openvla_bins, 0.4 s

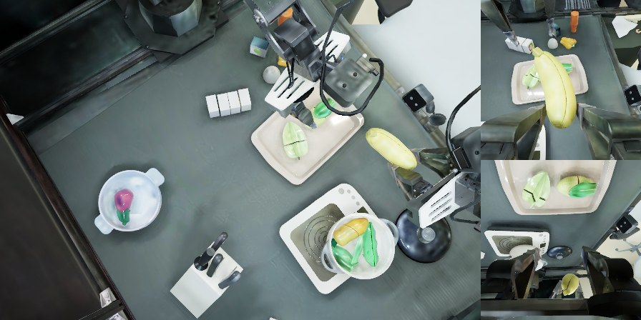R 144 -87 621, 47 51 72, 69 -72 5, 57. L 265 3 595, -43 -46 78, 84 -52 15, 33. Camera 758, 0 -21 -98

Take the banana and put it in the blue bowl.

146 135 109 95 146 87 244 128 128 128 128 128 128 74
